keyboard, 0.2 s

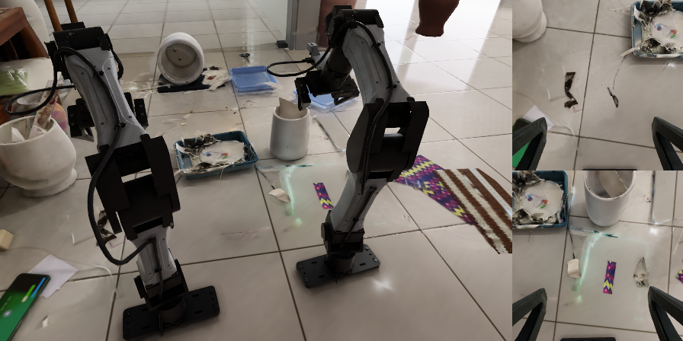R 159 374 759, -15 88 46, 95 1 30, 98. L -306 370 612, -16 87 46, 95 0 32, 98. Camera 684, 0 61 79, 100 0 0

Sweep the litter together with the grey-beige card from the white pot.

R> d4 f4 w8 i2 q1 j1 x6 L> a9 r2 s7 i1
